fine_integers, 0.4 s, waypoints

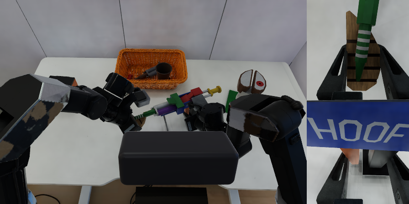R 404 -116 40, 83 31 -47, 41 -91 12, 47. L 318 83 88, 26 -43 -87, -86 -51 -1, 41. Camera -39 20 694, 59 1 -80, 1 -100 0
40400,-11550,3963,-25198,-6380,-15548,4720,31809,8322,8844,24429,-14002,6549,4064

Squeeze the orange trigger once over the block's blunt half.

38886,-10984,4722,-24848,-5890,-15019,7366,31285,9412,8901,24409,-13978,6619,2618
